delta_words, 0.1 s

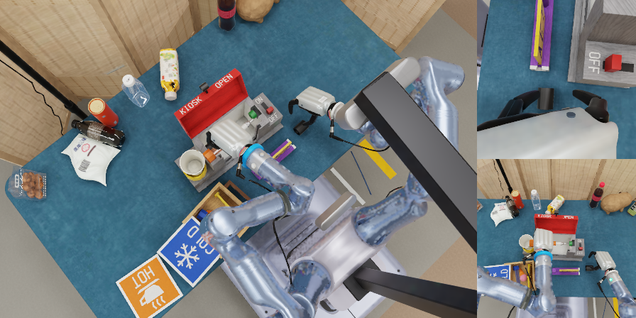R 204 1192 403, -30 91 -30, -71 0 71, 47, tips -1 68 131, 0 135 138, -11 89 83, -29 88 79, -49 93 78. L -27 1056 286, -9 99 12, -62 -15 77, 21, tips 8 72 133, 10 118 139, 16 85 84, 33 86 78, 51 92 73. Camera 1292, 1 98 22, 100 -1 0

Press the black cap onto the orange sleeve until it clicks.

R right 16 down 15 tipaway 0 open 7t500500500i500500500r500500500 L right 0 close 21t500500500i500500500r500500500l500500500
